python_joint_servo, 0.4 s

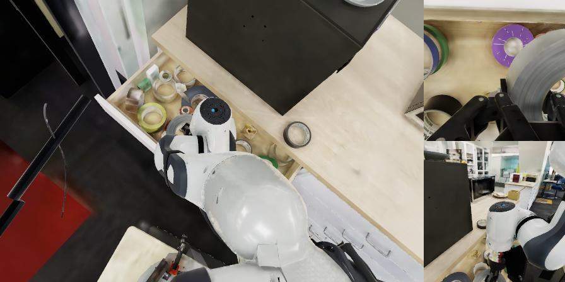R joints 24 28 5 -129 -1 158 41, 465 261 -37, 0 2 -100, 20 98 2, 36. Camera 252 233 811, 29 -1 -96, 45 -88 15
arm.servo_j([0.413, 0.490, 0.084, -2.258, -0.017, 2.763, 0.713])
arm.gripper.move(0.036)

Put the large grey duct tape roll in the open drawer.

arm.servo_j([0.422, 0.484, 0.073, -2.249, -0.049, 2.738, 0.749])
arm.gripper.move(0.000)
